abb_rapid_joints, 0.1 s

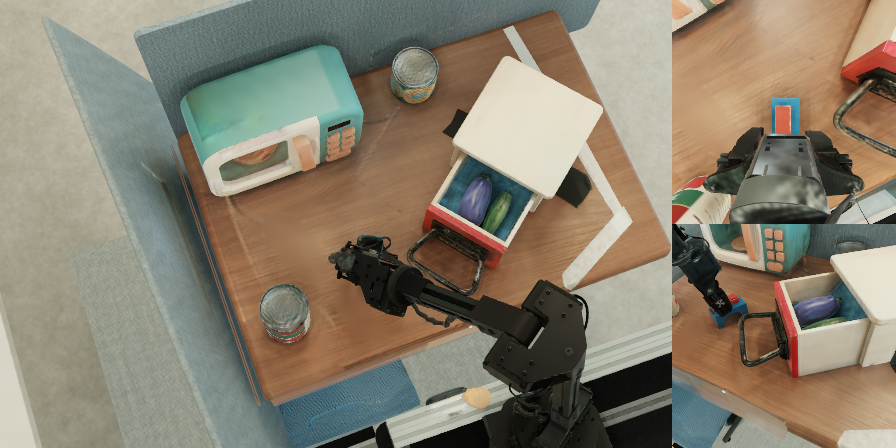R joints 36 14 30 -25 39 78, 274 147 44, 28 -13 -95, -43 -90 0, 42. Camera -16 285 1266, 28 -9 -96, -30 -95 0
MoveAbsJ [36.2,13.8,30.2,-25.2,38.8,78.2], vmax, fine, tool0;
g_MoveTo 42.5;

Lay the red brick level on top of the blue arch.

g_MoveTo 48.8;
